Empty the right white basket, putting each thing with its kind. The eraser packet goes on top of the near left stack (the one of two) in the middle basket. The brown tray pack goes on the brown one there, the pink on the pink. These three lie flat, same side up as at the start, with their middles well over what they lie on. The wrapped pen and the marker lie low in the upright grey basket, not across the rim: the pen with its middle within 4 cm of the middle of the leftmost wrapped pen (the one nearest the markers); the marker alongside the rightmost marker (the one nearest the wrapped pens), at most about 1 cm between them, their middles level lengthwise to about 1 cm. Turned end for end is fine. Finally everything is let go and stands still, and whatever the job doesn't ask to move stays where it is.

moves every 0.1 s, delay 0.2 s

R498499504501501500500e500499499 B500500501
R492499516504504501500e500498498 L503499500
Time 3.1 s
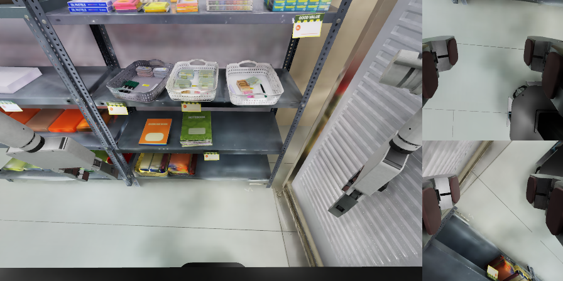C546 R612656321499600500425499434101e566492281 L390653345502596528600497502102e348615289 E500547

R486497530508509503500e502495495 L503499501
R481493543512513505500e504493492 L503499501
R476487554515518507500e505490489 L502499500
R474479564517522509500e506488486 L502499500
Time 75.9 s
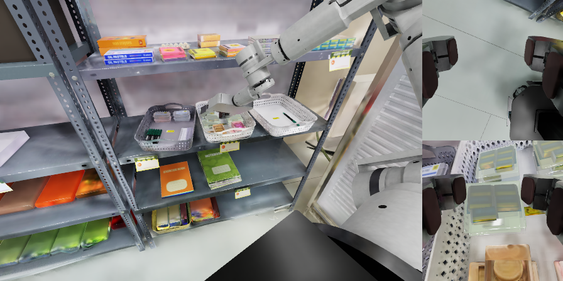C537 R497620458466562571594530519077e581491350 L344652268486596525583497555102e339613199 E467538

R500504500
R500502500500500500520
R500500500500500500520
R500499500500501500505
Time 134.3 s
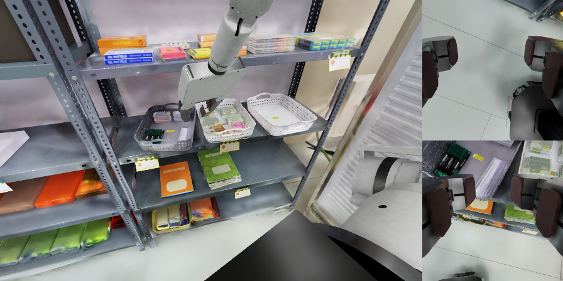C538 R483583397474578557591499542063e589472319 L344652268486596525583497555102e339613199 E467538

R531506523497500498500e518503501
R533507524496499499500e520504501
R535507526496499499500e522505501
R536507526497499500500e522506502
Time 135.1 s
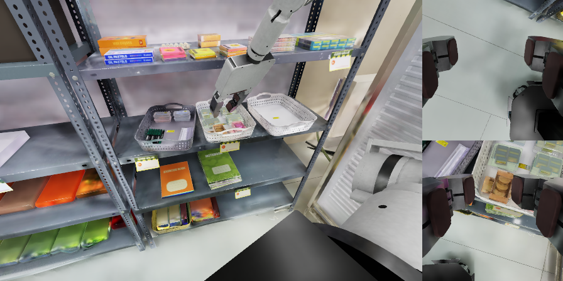C538 R511590417474584547588500548064e606476319 L344652268487596525583497555102e339613199 E467538

R542508531499499503500e524511502
R543508531500500503500e523511503
R544509530501500503500e523512502
R544511529501499502505e523513502
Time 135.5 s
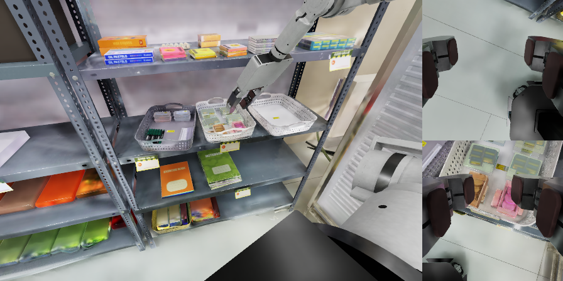C538 R528593430469583546586504550060e616480320 L344652268487596525583497555102e339613199 E467538

R546512528501500502506e522513503
R545513526502501502500e521513502
R545514524502501502500e520513501
R543515521502500502500e518513502
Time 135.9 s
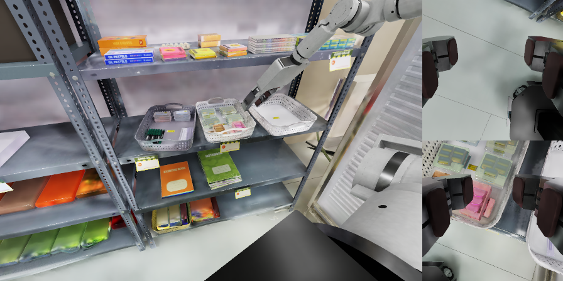C538 R545597441466581547586505552065e624485321 L344652268487596525583497555102e339613199 E467538

R541516519502501501500e516512502
R538515516502502500500e514511502
R534514513e512510501
R529513510501500500505e510509502
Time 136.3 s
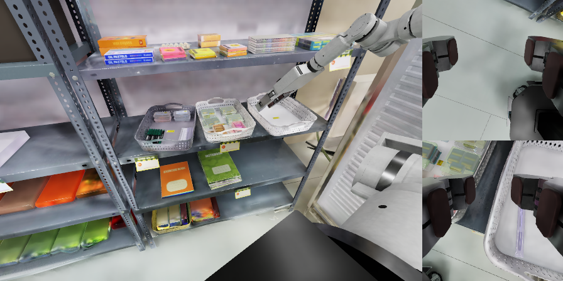C538 R565604450466579551586504551060e632491322 L344652268487596525583497555102e339613199 E467538

R523511508e508507501
R516508505501501500500e506505500
R509504503e504503499
R503502501e502501500
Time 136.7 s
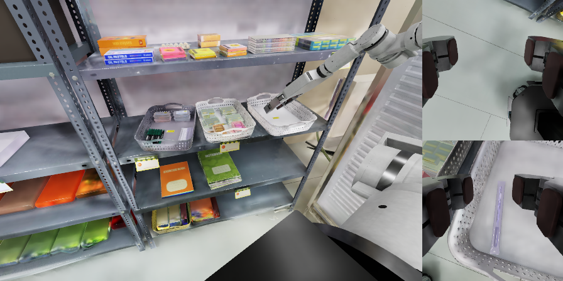C538 R575608455466578553586503551063e635494323 L344652268487596525583497555102e339613199 E467538

hold
R500500500500500500505
R500500499500500500506
hold
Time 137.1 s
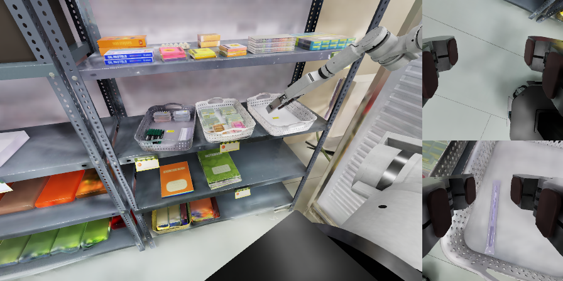C538 R575609455466578553586503551062e636494322 L344652268487596525583497555102e339613199 E467538

hold
hold
hold
hold
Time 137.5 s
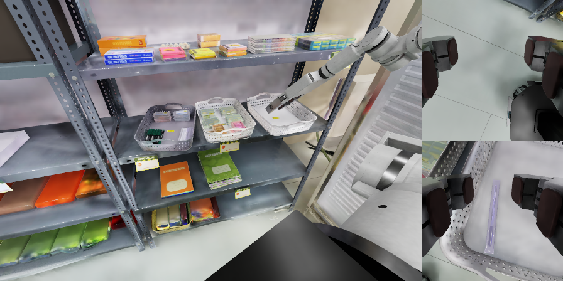C538 R576609455466578553586503551062e636494322 L344652268487596525583497555102e339613199 E467538

hold
R500500500500500500505
R500500500500500500505
hold
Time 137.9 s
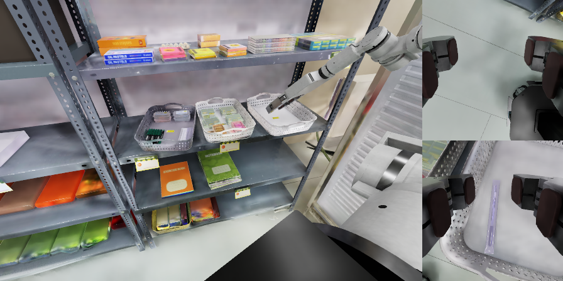C538 R576609455466578553586503551064e636494322 L344652268487596525583497555102e339613199 E467538

hold
hold
hold
hold
